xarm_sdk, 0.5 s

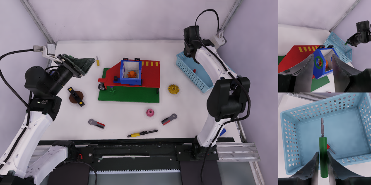R 461 -366 193, 42 -74 -53, -90 -38 -18, 13. L 325 179 340, 84 -54 10, -48 -64 60, 29. Camera -89 -10 837, 47 -2 -88, -2 -100 1
right.set_servo_cartesian([461.0, -366.3, 193.0, -161.0, -56.2, -83.0])
right.set_gripper_position(130)
left.set_servo_cartesian([325.4, 178.9, 339.8, 80.8, -52.8, 64.7])
left.set_gripper_position(293)

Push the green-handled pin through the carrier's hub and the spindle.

right.set_servo_cartesian([468.2, -307.0, 243.3, -140.8, -52.7, -91.8])
right.set_gripper_position(0)
left.set_servo_cartesian([314.9, 160.8, 362.8, 91.1, -44.0, 63.7])
left.set_gripper_position(282)
